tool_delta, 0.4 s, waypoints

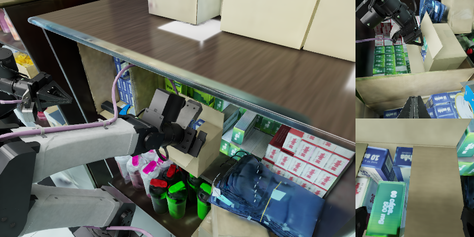R 27 466 477, 46 63 63, 80 1 -59, 89. L -320 378 533, 96 23 -17, -22 97 4, 0. Camera 611, -1 65 76, 100 1 0

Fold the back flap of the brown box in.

R545512500521520488501 L500500500500500500501
